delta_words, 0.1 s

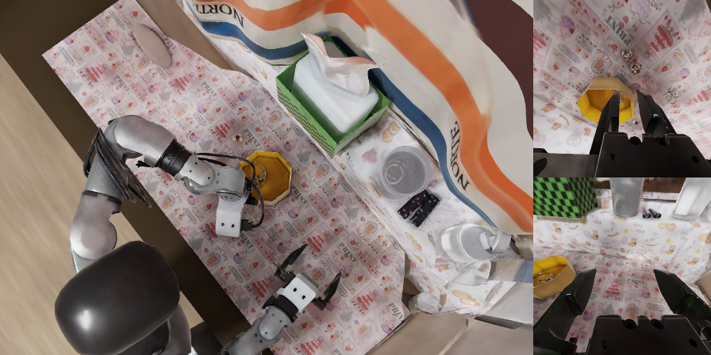R 110 950 3, 63 28 73, 76 0 -65, 82. L -59 994 142, 4 100 -3, -99 4 15, 24. Camera 1072, 0 98 19, 100 0 0

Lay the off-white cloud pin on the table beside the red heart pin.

R right 0 L right 12 up 3 away 14 cw 6 tipright 3 close 1
